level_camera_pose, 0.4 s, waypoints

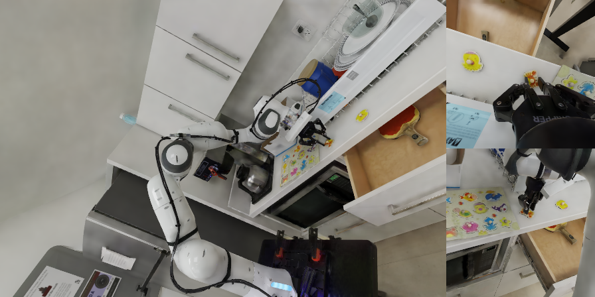R -66 541 905, -2 99 -11, -99 0 15, 32. Camera 567, -32 16 93, 46 89 0
R483635476498599489401500515032

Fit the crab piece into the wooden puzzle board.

R484638477498599490401499516032
